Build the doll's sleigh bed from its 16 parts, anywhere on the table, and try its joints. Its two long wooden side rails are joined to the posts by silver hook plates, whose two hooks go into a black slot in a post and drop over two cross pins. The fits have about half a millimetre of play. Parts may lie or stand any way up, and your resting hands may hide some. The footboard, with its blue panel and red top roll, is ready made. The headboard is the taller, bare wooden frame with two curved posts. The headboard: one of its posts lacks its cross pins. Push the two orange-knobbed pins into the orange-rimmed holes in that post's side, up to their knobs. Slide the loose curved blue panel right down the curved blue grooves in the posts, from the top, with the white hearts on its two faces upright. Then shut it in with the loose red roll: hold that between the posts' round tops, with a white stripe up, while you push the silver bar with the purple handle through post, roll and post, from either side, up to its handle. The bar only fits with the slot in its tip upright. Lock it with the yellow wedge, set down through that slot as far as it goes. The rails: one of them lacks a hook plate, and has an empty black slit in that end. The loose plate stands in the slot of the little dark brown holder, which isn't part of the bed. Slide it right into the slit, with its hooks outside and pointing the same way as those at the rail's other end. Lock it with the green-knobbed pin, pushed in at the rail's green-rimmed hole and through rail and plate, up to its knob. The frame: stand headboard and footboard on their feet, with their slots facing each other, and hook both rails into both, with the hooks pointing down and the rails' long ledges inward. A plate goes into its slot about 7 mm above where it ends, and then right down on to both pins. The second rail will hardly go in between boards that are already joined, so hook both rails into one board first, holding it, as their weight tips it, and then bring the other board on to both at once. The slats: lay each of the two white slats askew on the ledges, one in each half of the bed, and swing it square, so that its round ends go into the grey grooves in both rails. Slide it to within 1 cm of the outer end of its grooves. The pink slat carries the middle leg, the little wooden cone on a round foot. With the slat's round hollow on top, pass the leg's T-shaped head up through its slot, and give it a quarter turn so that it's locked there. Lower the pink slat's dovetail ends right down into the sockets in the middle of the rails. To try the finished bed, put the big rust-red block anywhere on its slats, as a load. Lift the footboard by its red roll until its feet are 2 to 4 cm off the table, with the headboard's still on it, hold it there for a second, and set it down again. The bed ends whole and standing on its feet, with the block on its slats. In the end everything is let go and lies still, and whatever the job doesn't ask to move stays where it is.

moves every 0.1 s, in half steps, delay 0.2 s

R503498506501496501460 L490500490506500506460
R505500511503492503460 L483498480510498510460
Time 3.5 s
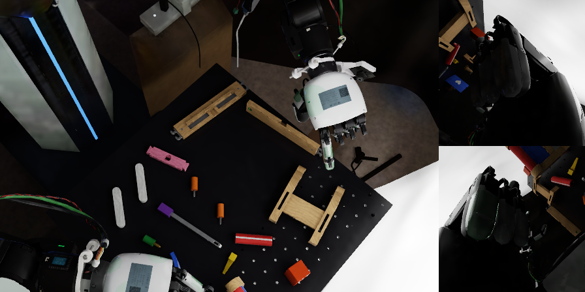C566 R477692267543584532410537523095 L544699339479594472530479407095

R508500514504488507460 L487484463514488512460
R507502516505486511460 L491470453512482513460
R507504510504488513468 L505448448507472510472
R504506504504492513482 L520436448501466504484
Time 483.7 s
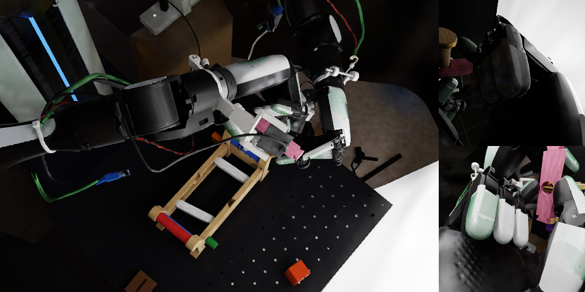C566 R518661322521597486436503423018 L518670322415478452550498413031

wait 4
R486500494 L513498507
R472498488 L525498515
R464506477501500499490 L525498518500504492500
R461516468502500496490 L521502516502506484500
R459534457502504496490 L510504513502510479500
R455548447503506494490 L504504513503510475500
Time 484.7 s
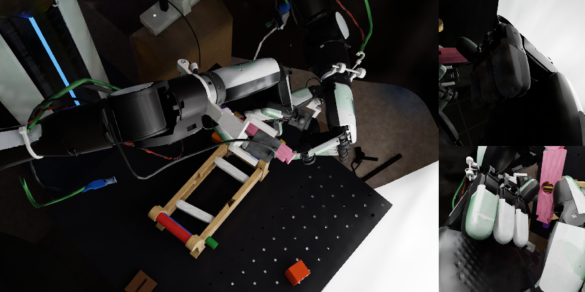C566 R514660320523596486437504422018 L521670325413481454547497412032

R463544452502506496490 L500502508502508479500
R460554461501506499490 L501502510500508480500
R460562472 L501506513502512476500
R457566481501502499490 L501506513502510476500
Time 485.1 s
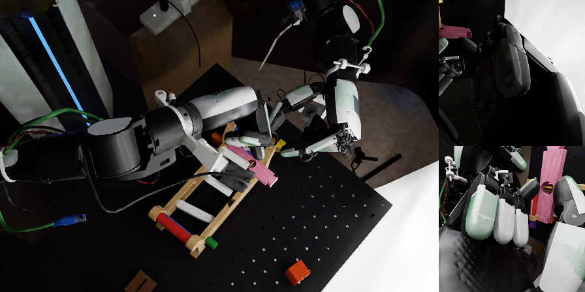C566 R508667313527595487436508424018 L521672327408496460540492409032

R458572493500502503490 L501502510501510477500
R459576503500500506490 L500504511503512477500
R463572513500496506490 L500504511503512477500
R467572526498494507490 L501502510501510477500
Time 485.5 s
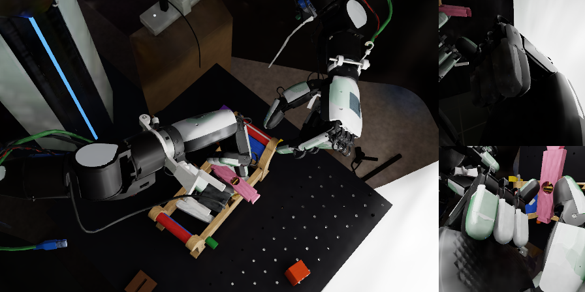C566 R502679310529595487436509424018 L520674330406512468531489405032

R471572533498494507490 L498504510502512476500
R474566539501494507490 L498504510503512477500
R475564538501494507490 L496504510502516473500
R479564533501494507490 L493508513502518470500
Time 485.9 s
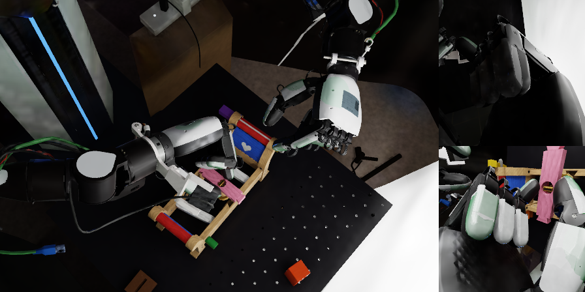C566 R497691314527595487438507422018 L519677332407529477520487403032

R487562521500496506490 L493508513502520468500
R493558510 L495508513504520466500
R496554504 L494506511504520466500
R497552500 L494506511502520468500
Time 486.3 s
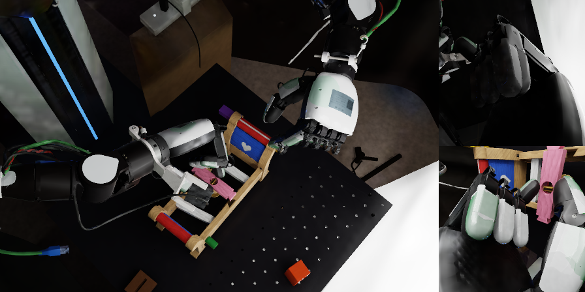C566 R494702318525596488440505420018 L519680335414550490505488401032

R498534504 L493508513502520468500
R498516507 L493510513504520466500
R501504507 L493508513504522466500
R501502504 L494506511502522468500
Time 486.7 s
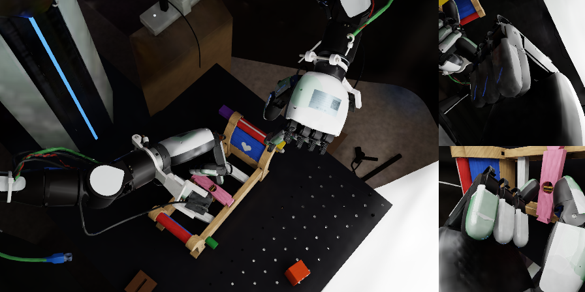C566 R493709318524596487440504420018 L518683337428569503488492401032

L494506511502520470500
L496506510505516473500
L496504507503514480500
L494504506502514482500
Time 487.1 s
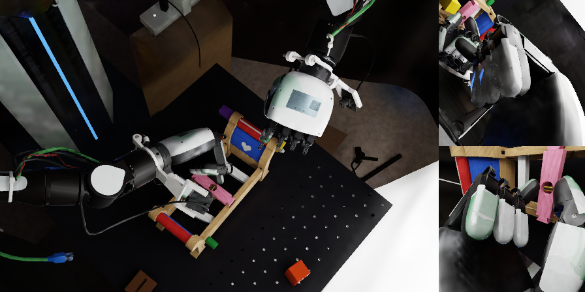C566 R493709318524596487440504420018 L518686340446583515474500404032

L494506508503514477500
L496504507503510483500
L494500503500508489500
L498500504500506489500
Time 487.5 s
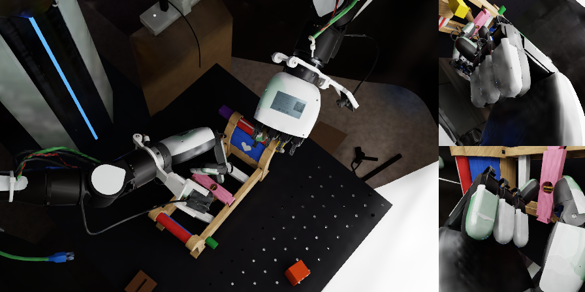C566 R493709318524596488440504420018 L518688342461589522465507407032

L501500504500504492500
hold
hold
hold
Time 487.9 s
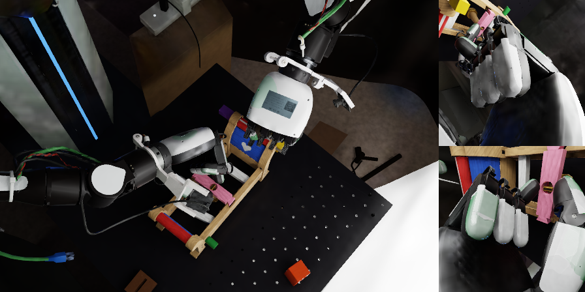C566 R493709318524596487440504420018 L517688342467591524462510408032

hold
hold
hold
hold
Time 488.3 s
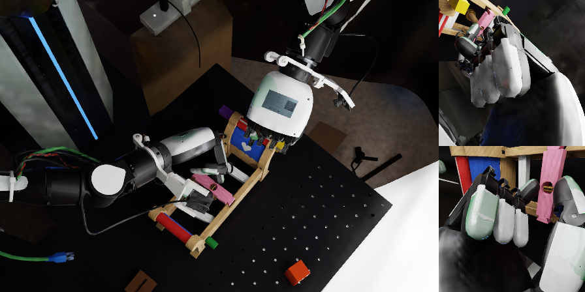C566 R493709318524596487440504420018 L517688342467591523462510408032

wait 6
R500504500
R501510501
R501512501
R499514501
R499512501
R500514500
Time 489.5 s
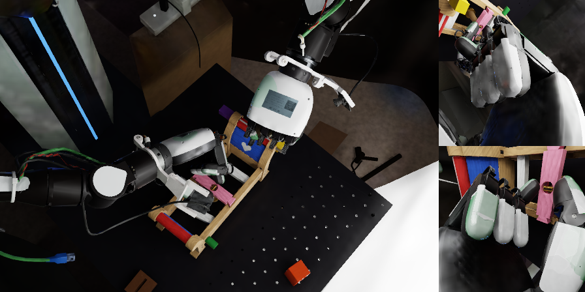C566 R494710318524596488440505420018 L517688342467591523462510408032

R499512501
R499512501
R499510501
hold
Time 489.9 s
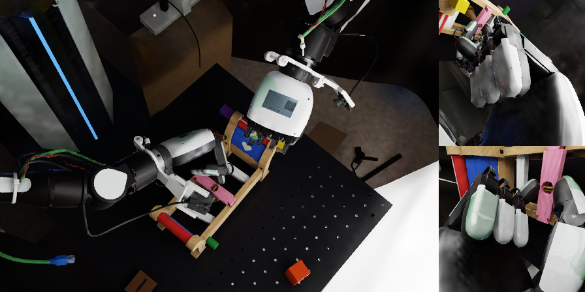C566 R494711319525596488441505420018 L517688342467591523462510408032

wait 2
R500504500
R500508500
R500512500
R500512500
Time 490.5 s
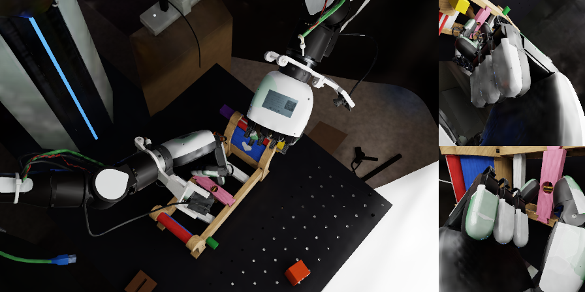C566 R494712319524596488440505420018 L517688342467591523462510408032

R500512500
R501514501
R501510501
R500506503
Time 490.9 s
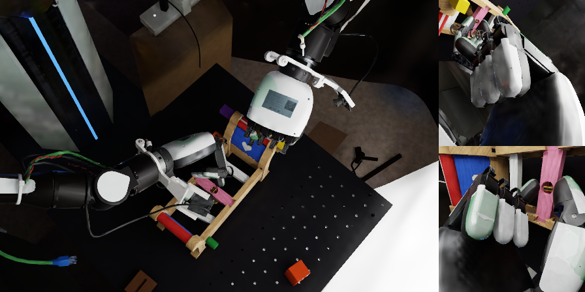C566 R494714319524596488440505420018 L517688342467591523462510408032

R499506501
R499506501
R499506501
R499506501
R499506501
R499506501
R499504501
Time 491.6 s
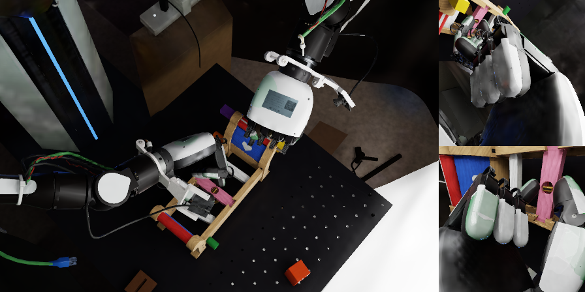C566 R494715319525596488440505420018 L517688342467591523462510408032

R499504501
R499504501
R499504501
R499504501
R499504501500500503534
R499504501500500503534
R499504501500500500526
R501498501503502500516
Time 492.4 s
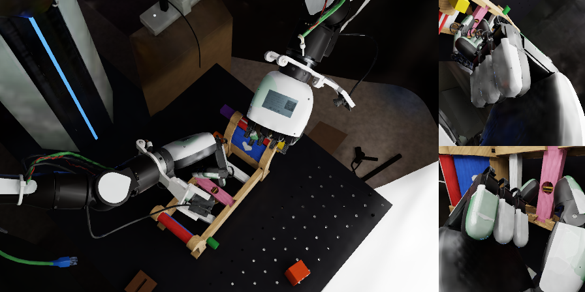C566 R494715319524596487440504420024 L517688342467591523462510408032

R499498501501502501511
R499498501501500501508
R499498501501500499506
R500498500501500499506
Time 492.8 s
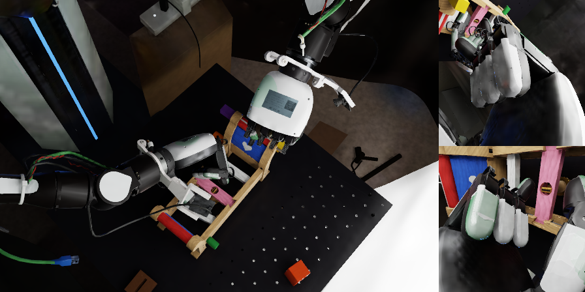C566 R494716318524596487440504420039 L517688342467591523462510408032

R499500499500500500505
R499500499500500500505
R499500499500500500505
R500500500500500500505
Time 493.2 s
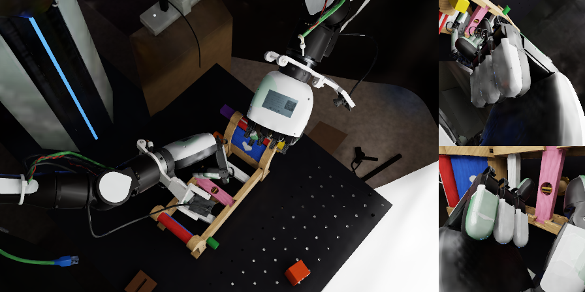C566 R494715319524596487440504420040 L517688342467591523462510408032

R500500500500500500505
R500500500500500500505
R499484501501500499510
R497468503501498499510
R492462500501498499509
R489462491501500499507
R475472485504504502506
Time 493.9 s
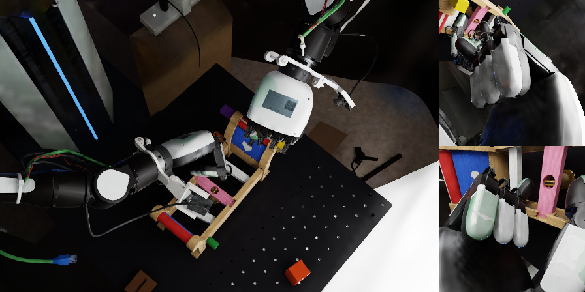C566 R493714320522597490440505420044 L517688342467591523462510408032

R471480484506506503505
R478488485504504502505
R483492485501502499505
R486498488499502499505
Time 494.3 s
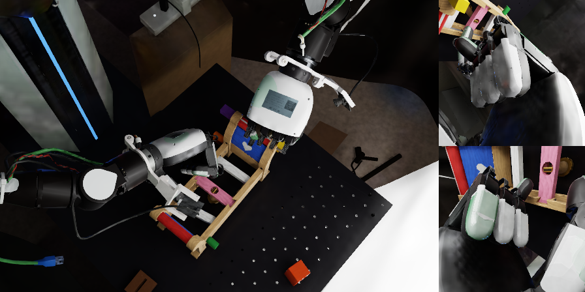C566 R488710319519598495438508422045 L517688342467591523462510408032

R490506490497500500505
R497508491496500498505
R502506493497500497505
R504504499497500497505
